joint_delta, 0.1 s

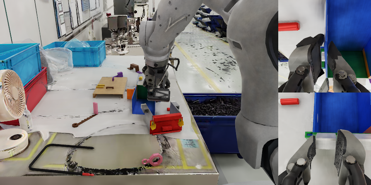R joints 49 -41 -71 -111 -15 -29 -13, 374 -116 72, 11 81 -57, 99 -14 -1, 26. L joints -50 -89 56 -98 165 30 16, 372 -9 55, -4 -28 -96, 99 -14 0, 3. Camera 447 791 400, -2 -93 -38, -100 2 0

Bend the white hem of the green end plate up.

R543449502484563505582474 L500500500500500500500497
